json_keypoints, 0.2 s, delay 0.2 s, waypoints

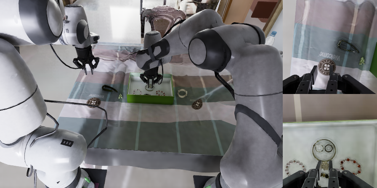R 596 -4 46, -1 -3 -100, -3 -100 3, 18. L 538 345 179, 0 0 -100, 16 -99 0, 30. Camera -214 24 800, 70 2 -72, 6 -100 2
{"right": {"points": [596.5, 0.1, 166.0, 596.3, 15.2, 45.4, 595.3, -23.1, 46.7]}, "left": {"points": [538.6, 344.7, 298.8, 542.3, 320.4, 178.7, 534.2, 369.4, 178.9]}}

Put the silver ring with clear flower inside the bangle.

{"right": {"points": [607.7, 0.1, 152.2, 607.5, 10.3, 32.2, 607.4, -9.7, 32.2]}, "left": {"points": [538.4, 345.0, 298.8, 542.3, 319.8, 178.9, 533.9, 369.2, 178.7]}}
